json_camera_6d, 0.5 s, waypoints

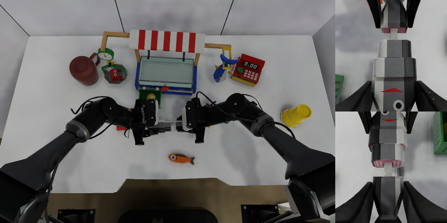R 46 45 721, -66 26 70, -5 -95 30, 32. L -46 48 720, 55 23 80, 4 95 -30, 46. Camera 757, 0 -31 -95
{"right": {"position": [0.046, 0.045, 0.721], "rotation": [-0.746, -0.167, -0.644, -0.048, -0.952, 0.302], "gripper": 0.032}, "left": {"position": [-0.046, 0.048, 0.720], "rotation": [0.831, -0.194, -0.521, 0.036, 0.954, -0.298], "gripper": 0.046}}

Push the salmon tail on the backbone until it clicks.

{"right": {"position": [0.036, 0.045, 0.720], "rotation": [-0.744, -0.170, -0.646, -0.048, -0.951, 0.305], "gripper": 0.026}, "left": {"position": [-0.046, 0.048, 0.720], "rotation": [0.831, -0.196, -0.521, 0.038, 0.953, -0.299], "gripper": 0.035}}
